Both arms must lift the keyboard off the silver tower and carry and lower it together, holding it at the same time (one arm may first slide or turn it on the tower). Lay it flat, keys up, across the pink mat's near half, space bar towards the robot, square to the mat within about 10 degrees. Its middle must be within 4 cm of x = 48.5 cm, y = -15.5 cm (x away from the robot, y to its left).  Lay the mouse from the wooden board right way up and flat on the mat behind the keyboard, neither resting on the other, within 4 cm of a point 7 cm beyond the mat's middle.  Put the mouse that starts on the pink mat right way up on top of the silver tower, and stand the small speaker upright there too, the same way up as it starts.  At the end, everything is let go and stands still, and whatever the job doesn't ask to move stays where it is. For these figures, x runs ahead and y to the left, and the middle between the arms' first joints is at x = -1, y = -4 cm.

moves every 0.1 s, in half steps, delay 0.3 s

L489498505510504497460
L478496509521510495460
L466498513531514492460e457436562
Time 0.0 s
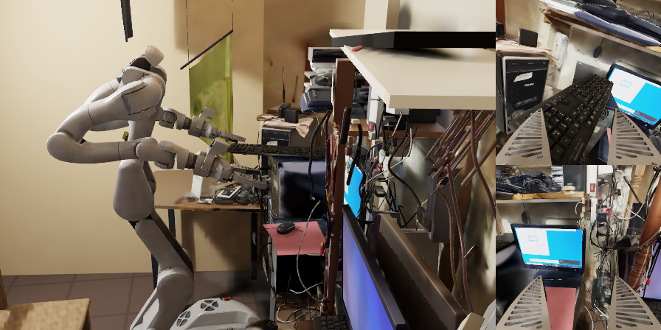C521 R515659628591536518518503402119e349621625 L492663756591536520531471410119e333619717

L460498514536516491484e459432577
L456498512540520492493
L454498512542522492500
L453496515544520490500
L453496515546520488500e492478543
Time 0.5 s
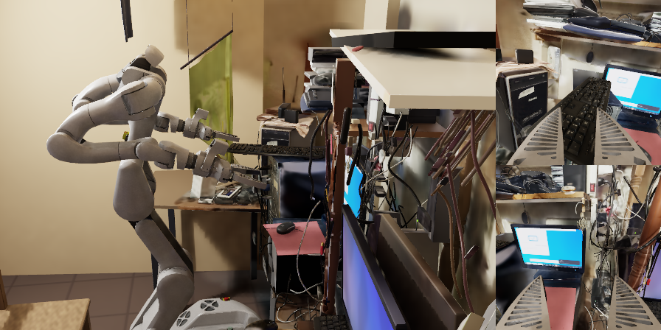C521 R515659628591536518518503402119e349621625 L484661761596524516518494402059e327609728

L456496514546522486500e497492548
L458498514548524487500
L466500513548522487500
L472500512548522487500
L478504509549522485500
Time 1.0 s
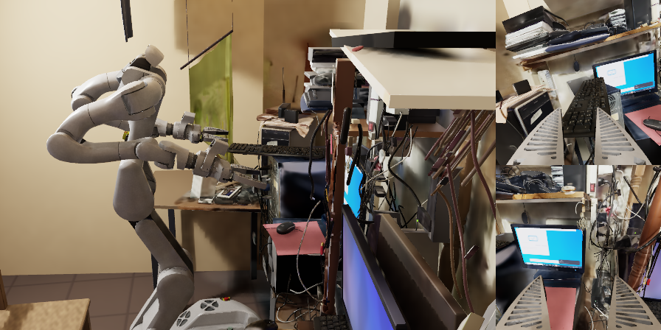C521 R515659628591536518518503402119e349621625 L473661766599509505502533406059e325605736

L485506508549520485500
L492508511549518485500
L498508512549518483500
L505510509547518483500
L511512508547518483500
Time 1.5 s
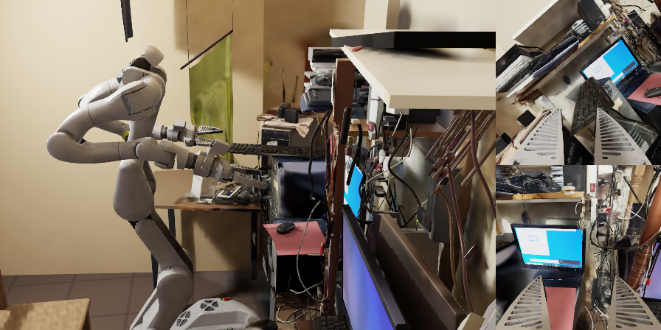C521 R515659628591536518518503402119e349621625 L467663770599500489492571430059e330616742

L515512506543516484500
L520512505539514483500e548560519
L518508503532512486500e528526532
L516506502526510490500
L512508502523508491500
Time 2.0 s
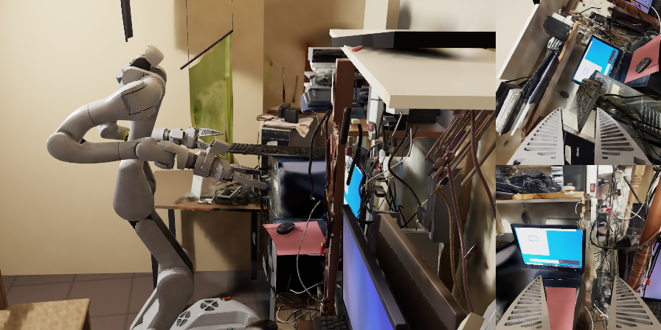C521 R515659628591536518518503402119e349621625 L469668773596496474494593465059e339631747

L512508502523508491500
L512508502525508492500
L514508502528510490500e512502526
L514508502526510490500e505490537
L514510504525508492500
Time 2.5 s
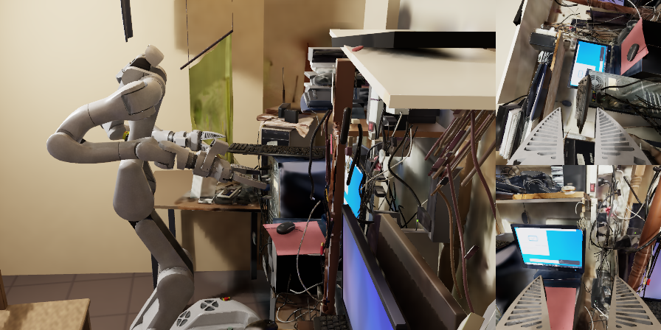C521 R515659628591536518518503402119e349621625 L472672774594496466499599487059e344634753

L508510503519504495500
L506506503513504496500e493472535
L502504500506502499500e491472531
L497502506
hold
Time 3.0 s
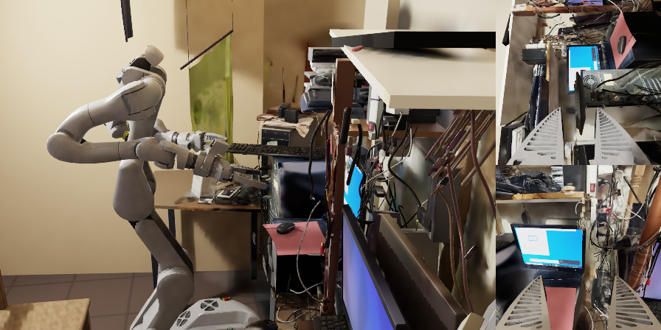C521 R515659628591536518518503402119e349621625 L474673774591496460506600504059e346634758

hold
hold
L517500492
L532500486
L556496478e514506516
L570496474e519506523
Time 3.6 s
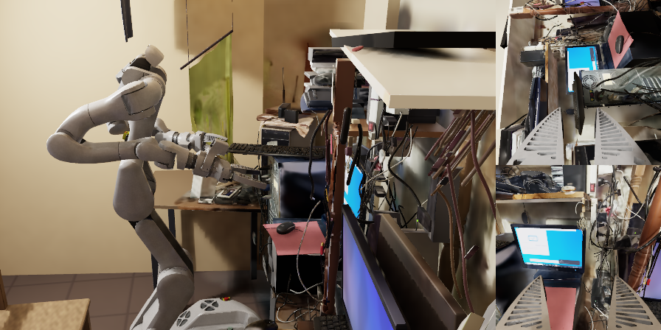C521 R515659628591536518518503402119e349621625 L475674774591498459505600506059e345631762

L557500480
L545496484
L525494492500500498460
L510494499500500498460e503500507
L504498503500500500460
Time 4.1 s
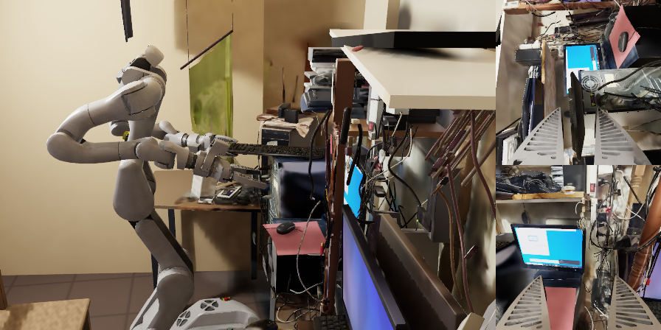C521 R515659628591536518518503402119e349621625 L488674768591498459505600506059e348633764

L502496502500500500475
L502492502498500498478
L502492502498500498478
L502492500498500498478
L502490500501500508490
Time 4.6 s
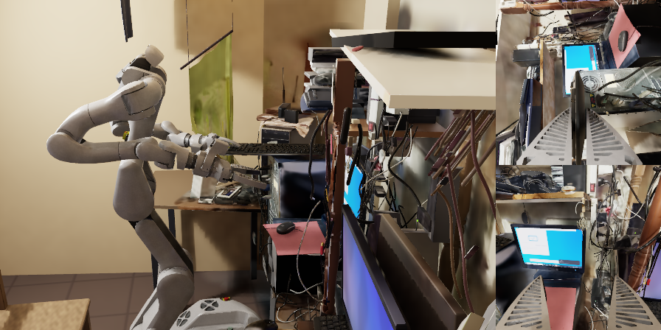C521 R515659628591536518518503402119e349621625 L489675768591498459505600506023e349633765

L500488500503500519490
L497492492506498517490
L496498483504496513490e471474490
L500500484501486508490e467484463
L501508482501480504490
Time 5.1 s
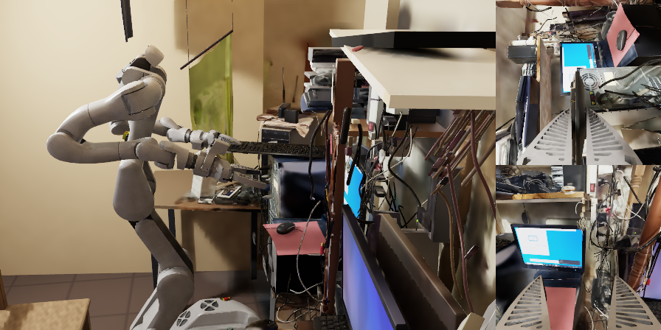C521 R515659628591536518518503402119e349621625 L490672768591506460497600507023e347632763

L501512480502476502490
L503512480502472502490
L505510480501470504490
L505510482501470504490
L502512484502470502490
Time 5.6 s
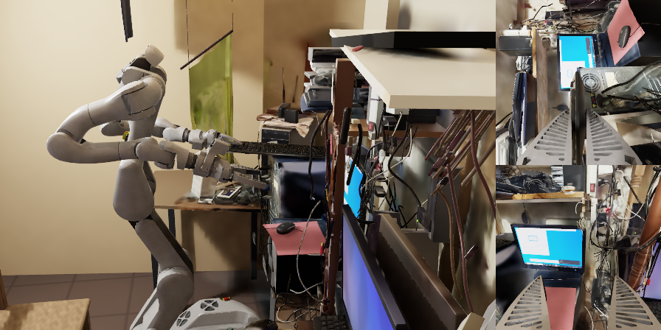C521 R515659628591536518518503402119e349621625 L492671761596507475494600506023e340630748

L502512484502470502490e485476419
L502512488502472498490e488474444
L497514492505476497490
L497512493505482491490
L499510496504488486490e504506501
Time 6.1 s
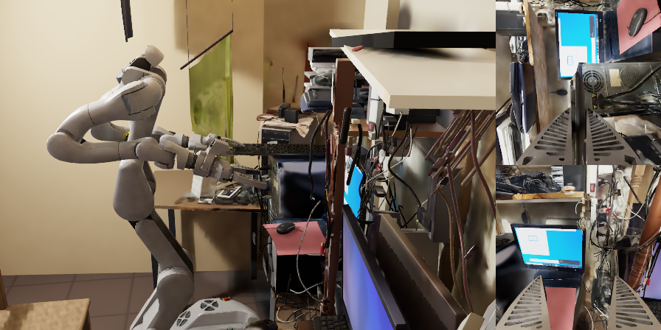C521 R515659628591536518518503402119e349621625 L494672754600507498494600505023e337629727

L498512498503492490490e498508530
L499512494505496495490
L499508496505498497534
L501504496502500498534e500502514
L500502498502502500529e498500516
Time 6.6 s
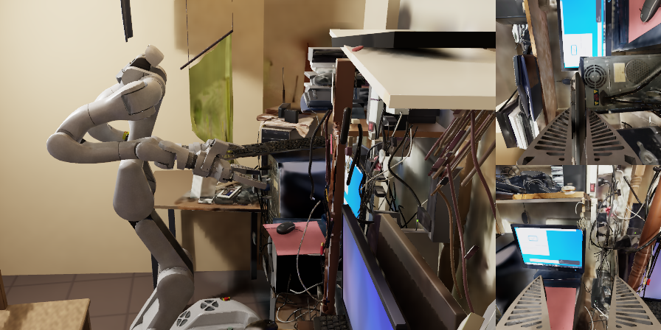C521 R515659628591536518518503402119e349621625 L494673753600498509502600506023e337628723

L498506498502502502507
L498508498
L499508496
L499508496
L499506496
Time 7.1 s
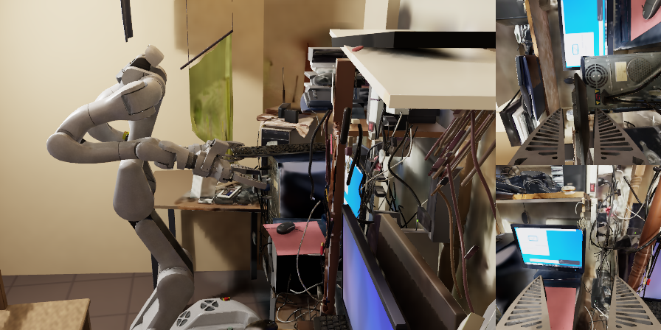C521 R515659628591536518518503402119e349621625 L494673753599496509503600507054e337629725

L501506496
L500504498
hold
hold
hold
L497500524500500500505
